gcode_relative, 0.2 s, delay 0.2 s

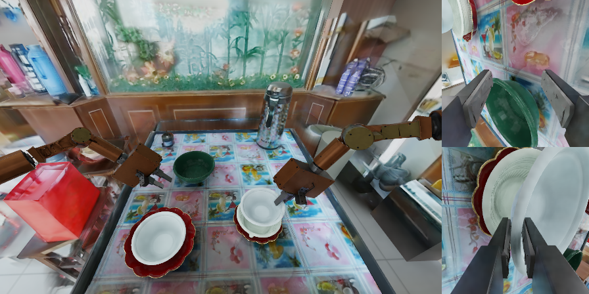R 731 -190 109, -10 49 -87, -15 86 50, 8. L 816 200 105, -1 -70 -71, -1 71 -70, 40. Base. Camera 400 1 597, 78 0 -62, 0 -100 0

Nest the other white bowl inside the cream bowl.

T1 G91 G1 X0.0 Y0.0 Z0.0 A0.0 B0.0 C0.0 S4.8
T2 G91 G1 X0.0 Y0.0 Z0.0 A0.0 B0.0 C0.0 S39.6
